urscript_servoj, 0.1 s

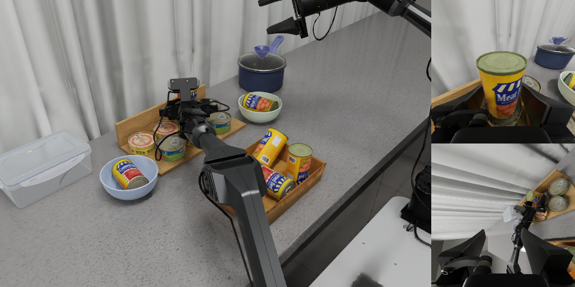R joints 2 89 -105 51 59 30, 418 -138 351, 68 65 -35, -10 -39 -92, 68. L joints -26 142 -125 -77 15 75, 617 -56 78, 76 -60 -26, -62 -78 0, 67. Camera -145 590 623, 58 -58 -57, -71 -71 0
servoj([0.0419, 1.5547, -1.8352, 0.8873, 1.0295, 0.5190]) # right
rq_move(79) # right
servoj([-0.4507, 2.4719, -2.1742, -1.3388, 0.2539, 1.3118]) # left
rq_move(84) # left

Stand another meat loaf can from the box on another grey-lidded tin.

servoj([-0.4496, 2.4739, -2.1769, -1.3185, 0.2588, 1.2883]) # left
rq_move(78) # left
